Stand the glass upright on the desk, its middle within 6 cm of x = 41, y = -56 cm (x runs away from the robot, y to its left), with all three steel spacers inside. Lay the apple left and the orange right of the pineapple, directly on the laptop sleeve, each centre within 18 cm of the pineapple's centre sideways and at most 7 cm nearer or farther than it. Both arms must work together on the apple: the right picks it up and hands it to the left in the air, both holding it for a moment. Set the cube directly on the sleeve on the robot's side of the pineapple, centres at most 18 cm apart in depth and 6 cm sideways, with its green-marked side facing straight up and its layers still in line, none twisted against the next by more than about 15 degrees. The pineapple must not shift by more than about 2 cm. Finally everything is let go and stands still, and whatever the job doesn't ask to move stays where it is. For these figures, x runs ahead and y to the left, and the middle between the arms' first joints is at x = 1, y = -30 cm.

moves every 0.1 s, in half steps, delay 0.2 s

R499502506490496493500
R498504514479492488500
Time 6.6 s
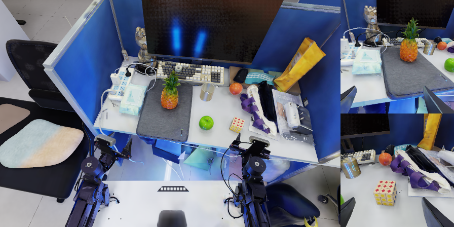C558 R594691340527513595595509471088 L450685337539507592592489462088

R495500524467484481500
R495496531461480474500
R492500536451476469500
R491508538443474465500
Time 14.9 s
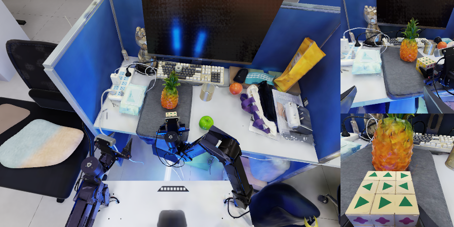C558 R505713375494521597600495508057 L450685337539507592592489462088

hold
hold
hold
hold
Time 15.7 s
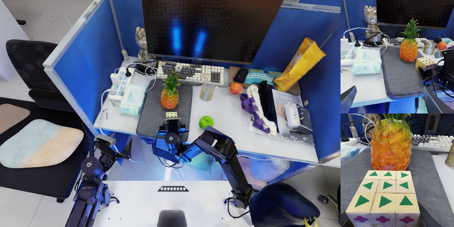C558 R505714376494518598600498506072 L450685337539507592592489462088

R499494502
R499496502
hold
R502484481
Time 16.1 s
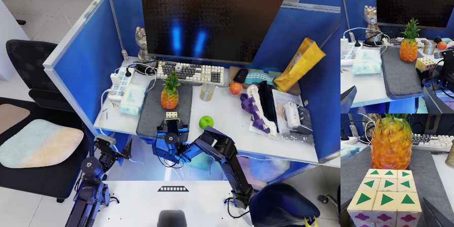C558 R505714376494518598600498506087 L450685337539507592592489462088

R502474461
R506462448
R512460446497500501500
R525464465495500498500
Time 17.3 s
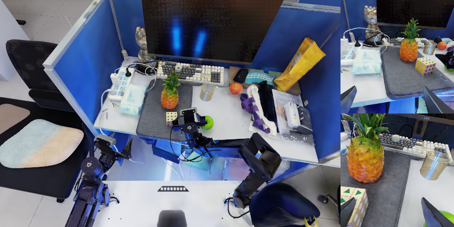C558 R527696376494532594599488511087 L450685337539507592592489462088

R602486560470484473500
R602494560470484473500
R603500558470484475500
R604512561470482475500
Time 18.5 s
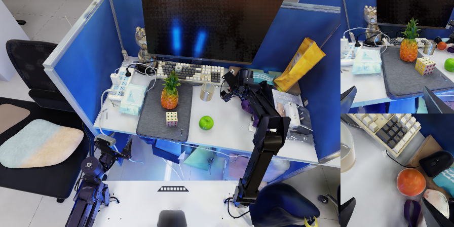C558 R592697417503575566580459544087 L450685337539507592592489462088

R547520522483490490500
R523512508489494495500
R505506498494496499500
R498500495
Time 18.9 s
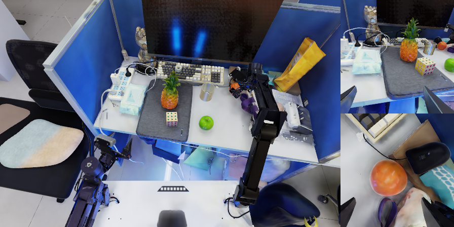C558 R605701425507582557574457552087 L450685337539507592592489462088

R497498497
R497500497
R497500497
hold
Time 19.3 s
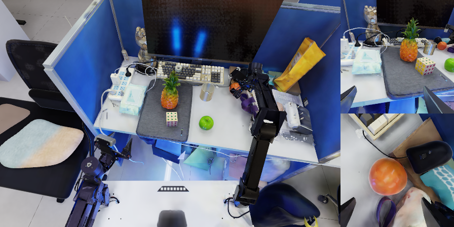C558 R606702425507583556573457553087 L450685337539507592592489462088

hold
hold
hold
hold
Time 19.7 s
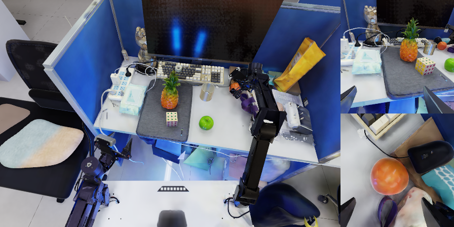C558 R605702424506583556573458554087 L450685337539507592592489462088

hold
R500518509
R502538521
R502552529
R503552532
R502542534
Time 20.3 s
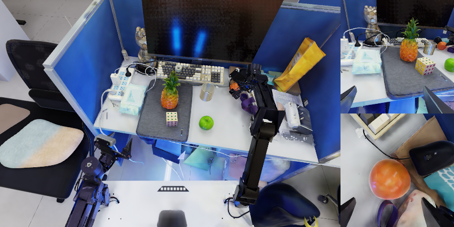C558 R605706426506583555573459554087 L450685337539507592592489462088

R502536534
R503536532
R502536529
R501522518
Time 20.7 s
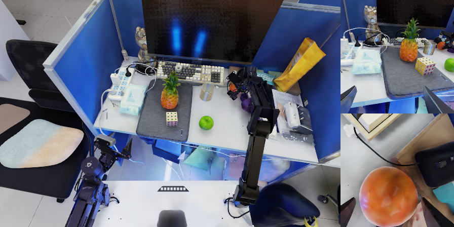C558 R606715432506583555573459555087 L450685337539507592592489462088

R501508507
R500498504
R500498504
R501498503
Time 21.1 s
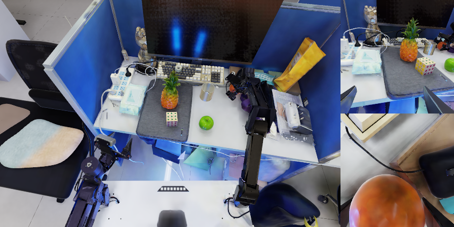C558 R606719434505583555573459555087 L450685337539507592592489462088

hold
hold
hold
hold
R502500501500500500460
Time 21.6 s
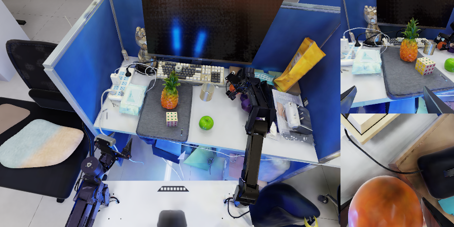C558 R606719435505583556573459554087 L450685337539507592592489462088

R502500501500500500460
R500500500500500500460
R500500500500500500460
R500500500500500500460
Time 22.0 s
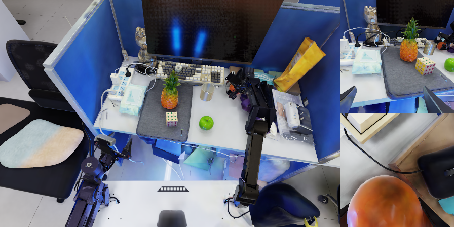C558 R606719435506583556573459554075 L450685337539507592592489462088

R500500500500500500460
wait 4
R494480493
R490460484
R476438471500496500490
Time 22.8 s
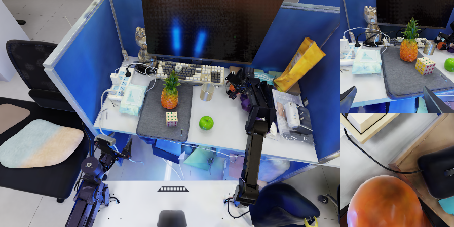C558 R606719435506583555573459554075 L450685337539507592592489462088

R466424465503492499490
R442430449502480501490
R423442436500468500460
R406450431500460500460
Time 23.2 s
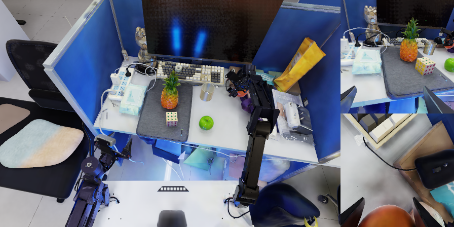C558 R601708429504583556571458557053 L450685337539507592592489462088

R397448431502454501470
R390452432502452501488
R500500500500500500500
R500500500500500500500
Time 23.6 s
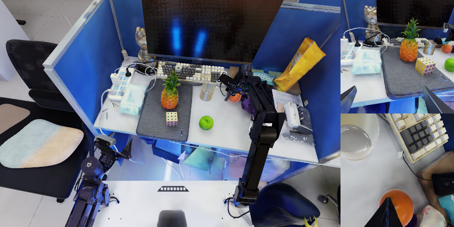C558 R583698416490583555556459572000 L450685337539507592592489462088

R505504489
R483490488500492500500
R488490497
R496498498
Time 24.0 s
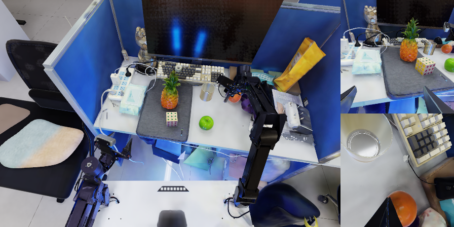C558 R582698415490583555554458573000 L450685337539507592592489462088

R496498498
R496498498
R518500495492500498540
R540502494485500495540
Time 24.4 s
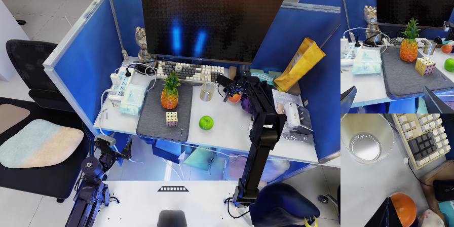C558 R581697415489583555553458574000 L450685337539507592592489462088

R566510491476502491540
R581520482468502488540
R574520479469502486540
R562520480473502488527
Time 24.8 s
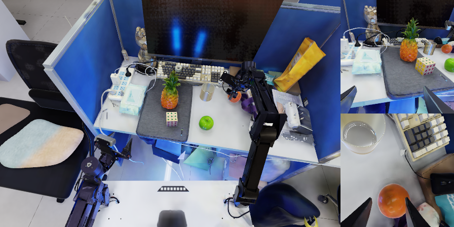C558 R589696415492587548552462577052 L450685337539507592592489462088

R533516485481500494511
R510514487488500497500
R502510492
R502508496
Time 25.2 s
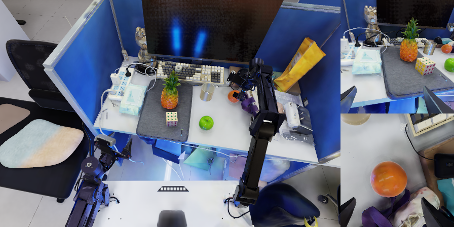C558 R599697413497593537551470581087 L450685337539507592592489462088

R502506496
R502506496
R501506498
R501504498
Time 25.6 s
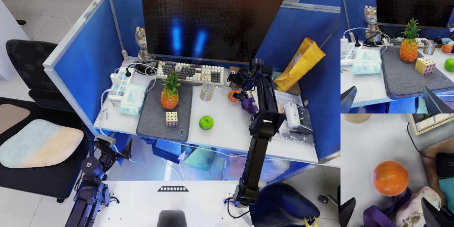C558 R600698413497593536551470581087 L450685337539507592592489462088

hold
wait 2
R502518505
R505536509
R506552516501502498500
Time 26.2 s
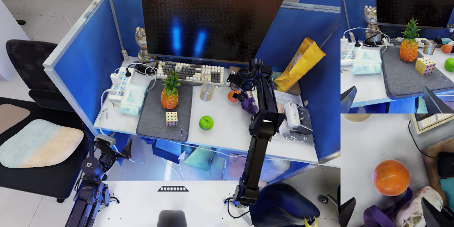C558 R600699412498594535551471581087 L450685337539507592592489462088

R506556520
R505548522
R501542522
R499538522
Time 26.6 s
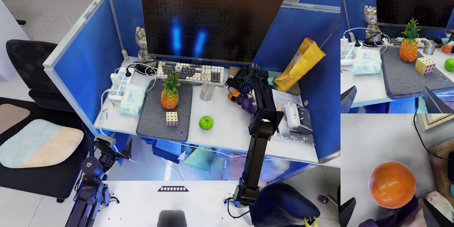C558 R600708414499594534551471581087 L450685337539507592592489462088

R500540520
R501540518
R501538518
R500522513
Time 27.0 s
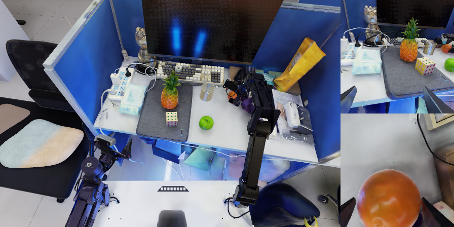C558 R600716417499594534550471581087 L450685337539507592592489462088

R500506509
R499496506
R500496504
hold
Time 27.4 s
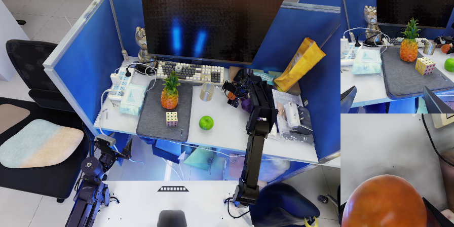C558 R600720419499594534550471581087 L450685337539507592592489462088

hold
hold
hold
hold
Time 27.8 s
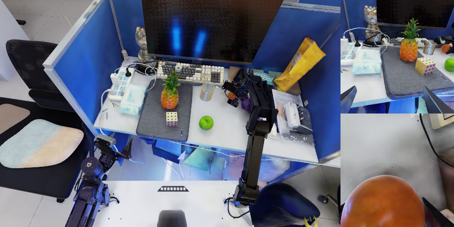C558 R600720419499594535551471581087 L450685337539507592592489462088

R500500500500502500460
R500500500500502500460
R500500500500500500460
R501500498500500500460
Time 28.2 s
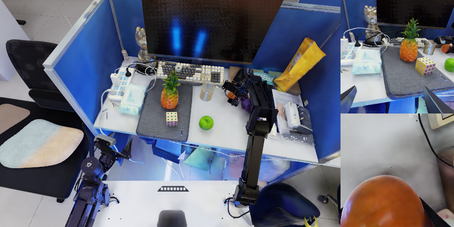C558 R600720419499594535551470580076 L450685337539507592592489462088

R500500500500500500460
hold
hold
hold
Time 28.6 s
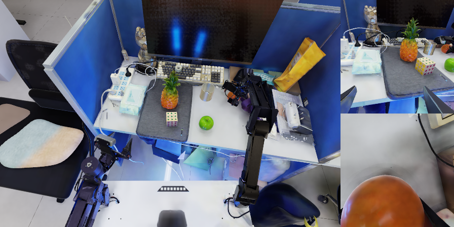C558 R600720419499594535552470580075 L450685337539507592592489462088

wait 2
R494478495
R488456492
R474438486502496501490
R464428482504494502490
R439440465505484504490
R418458449504476506490
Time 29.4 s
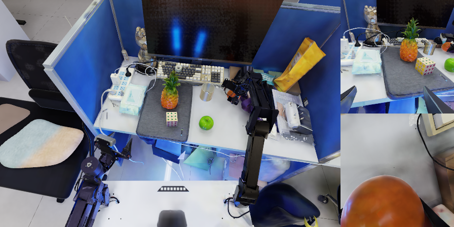C558 R597713418499594535550470581075 L450685337539507592592489462088

R395460446508466510490
R384458445515460511490
R377464451515458511490
R372468457514458513490
